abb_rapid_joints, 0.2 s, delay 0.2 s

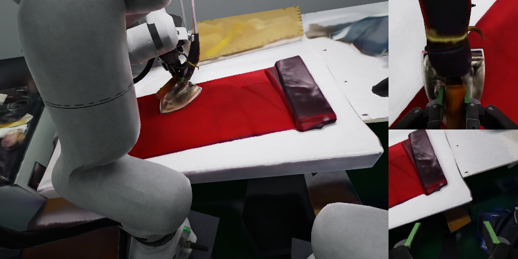R joints -2 -63 -6 -160 -3 126 -6, 349 -267 403, 48 0 -88, 3 -100 2, 91. L joints -3 19 17 -128 -22 152 54, 556 361 93, 14 -5 -99, -35 -94 0, 30. Camera -103 -2 716, 53 28 -80, 29 -95 -14
T_ROB_R: MoveAbsJ [-2.4,-63.1,-6.5,-160.3,-2.7,125.8,-5.8], vmax, fine, tool0;
T_ROB_R: g_MoveTo 90.8;
T_ROB_L: MoveAbsJ [-2.7,18.6,17.3,-128.4,-21.8,152.1,54.3], vmax, fine, tool0;
T_ROB_L: g_MoveTo 29.8;

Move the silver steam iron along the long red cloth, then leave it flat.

T_ROB_L: MoveAbsJ [-3.4,15.1,18.4,-128.6,-18.6,149.2,51.8], vmax, fine, tool0;
T_ROB_L: g_MoveTo 0.2;
